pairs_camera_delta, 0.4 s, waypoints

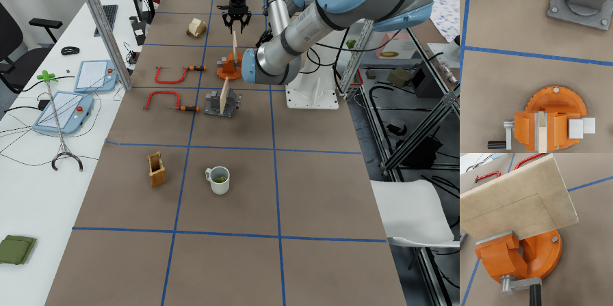R 162 -610 1493, -65 67 37, -6 -52 85, 48. L 33 -611 1315, 0 57 82, -100 5 -3, 48. Camera 998, 0 -57 -82

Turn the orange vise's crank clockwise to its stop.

R: position x=+2 y=-5 z=-1 rotation rx=-0.7 ry=-0.2 rz=-0.6 grip=+1 | L: position x=+0 y=+0 z=-7 rotation rx=+0.0 ry=+0.0 rz=+0.0
